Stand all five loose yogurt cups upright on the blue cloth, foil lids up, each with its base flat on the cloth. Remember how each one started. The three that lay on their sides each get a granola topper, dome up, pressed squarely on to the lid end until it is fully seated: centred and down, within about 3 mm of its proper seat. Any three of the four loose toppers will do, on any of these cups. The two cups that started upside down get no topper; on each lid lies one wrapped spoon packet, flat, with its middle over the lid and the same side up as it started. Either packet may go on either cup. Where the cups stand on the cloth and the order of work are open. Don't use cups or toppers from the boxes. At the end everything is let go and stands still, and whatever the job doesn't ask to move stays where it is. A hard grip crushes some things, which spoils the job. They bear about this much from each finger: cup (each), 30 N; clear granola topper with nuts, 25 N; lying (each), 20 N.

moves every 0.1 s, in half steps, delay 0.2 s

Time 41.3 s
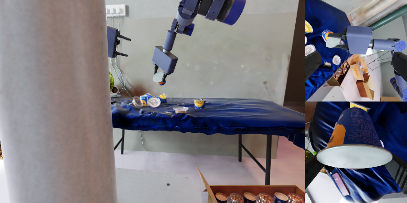C511 R508513487477586545553550432071e531454368 L468470481596526507527413458081e377464392

R412592423441542556500e505494526
R408576419435544557500e505492529
R417552428440540550500e505492528
R431530444450534540500e504494522
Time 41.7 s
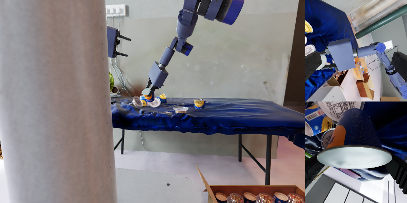C511 R491532473452585520514530406071e532453372 L468470481596526507527413458081e377464392

R459514465469520522500e503496514
R486504488487506508500e501498506
hold
hold
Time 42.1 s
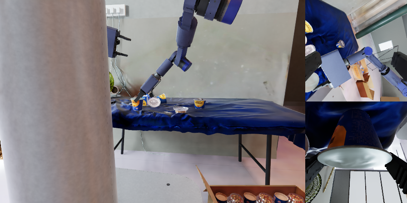C511 R480538462435575507490500401071e533453375 L468470481596526507527413458081e377464392

hold
hold
R500504500
R500508500
R500508500
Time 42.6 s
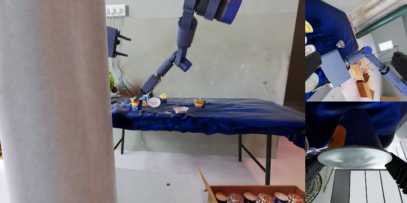C511 R479538463434575507490500401071e533452376 L468470481596526507527413458081e377464392

R500506500502502500500
R500506500
R500508498
R500508500
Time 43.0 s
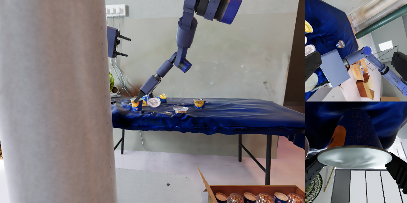C511 R479539463434575508489501401071e533452377 L468470481596526507527413458081e377464392

R500506500
R500506500
R500504500
R500504500
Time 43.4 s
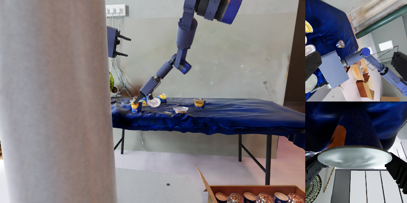C511 R479541462434575507489500401071e533452376 L468470481596526507527413458081e377464392

R500506500
R500506500
R500500500
R500500500
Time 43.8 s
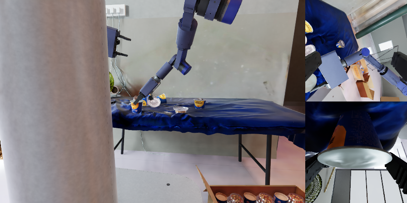C511 R479542463434575508489500401071e533452377 L468470481596526507527413458081e377464392

hold
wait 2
R500500500500500500514
R500500500500500500511
R500500500500500500506
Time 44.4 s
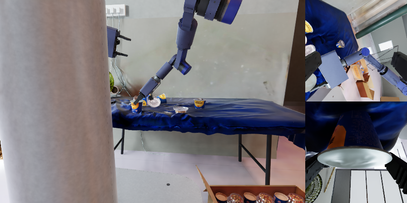C511 R479542463434575508489501401074e533452377 L468470481596526507527413458081e377464392

hold
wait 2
R512452498
R526406497
R540412531511490492500
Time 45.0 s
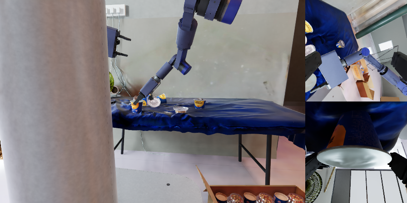C511 R480540463434575508489501401082e534452377 L468470481596526507527413458081e377464392

R549434564522478486500
R553438580525476483500
R553438580525476483500
R554434582525476483500
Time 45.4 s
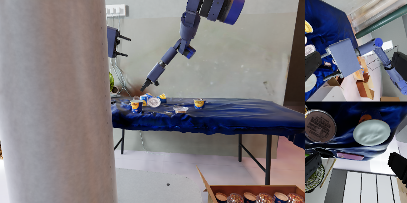C511 R488523471438578509499511401082e536452378 L468470481596526507527413458081e377464392

R556436581525476481500
R533464549514486489500
R509490515
hold
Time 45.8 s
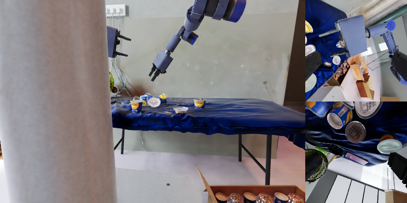C511 R499510488446583514518528406082e543449389 L468470481596526507527413458081e377464392

hold
hold
R500504502504498499500e502502498
R502518510513490494500e506504497
R505536517522482488500e513506495
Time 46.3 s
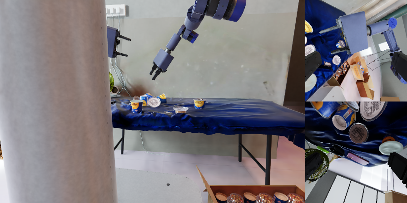C511 R499509488447583515519529406082e544448391 L468470481596526507527413458081e377464392

R509548525531474482500e519508494
R513560528538468477500e523510492
R515566528542464474500e527510491
R519566525541460470500e529510491
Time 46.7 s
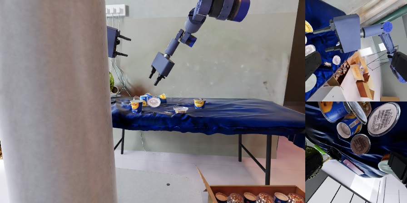C511 R501517493453585523538543418082e546450389 L468470481596526507527413458081e377464392

R520562523539462470500e527508493
R522556518537464471500e525508491
R521546512530470474500e523508492
R516534507521476480500e517504495
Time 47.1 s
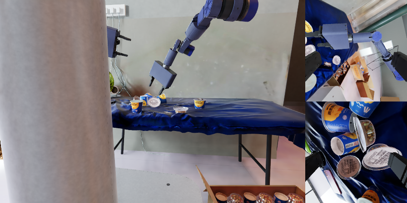C511 R504531498463585538569552449082e552452387 L468470481596526507527413458081e377464392

R511520502512486488500e509502496
R504506501506496497500e504502497
hold
hold
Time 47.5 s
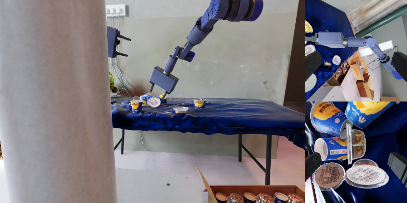C511 R507537499468584544581548467082e555453386 L468470481596526507527413458081e377464392

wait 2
R500510502503498508495
R501518504507496515495
R502520502507498517493
R502514502505500513493
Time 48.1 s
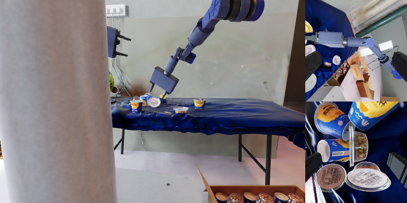C511 R507538500464581546580552470079e556453386 L468470481596526507527413458081e377464392

R499512504501500506493
R497512507500502502493
R496508509500502500493
R493508507500500500493
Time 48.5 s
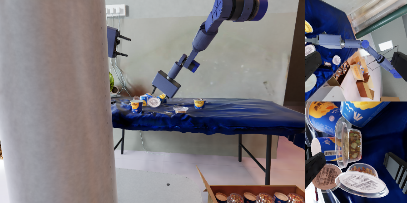C511 R507542500458577547576558472071e558453386 L468470481596526507527413458081e377464392

R495508507500500500493
R495506505500500500493
R497504505500500500493
R497506505500500500493
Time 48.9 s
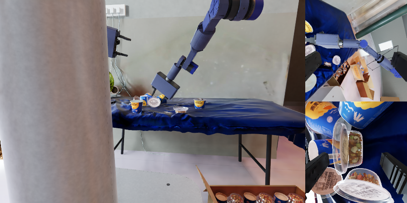C511 R506544501458577548576558472061e556451389 L468470481596526507527413458081e377464392

R497506505500500500493
R495504505500500500493
R497506505500500500493
R497506505500500500495
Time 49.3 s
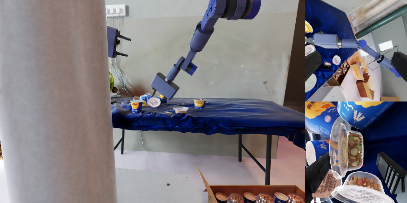C511 R506545502458577548576558472052e555450391 L468470481596526507527413458081e377464392

R497504505
R495504505
R494506503
R497504505
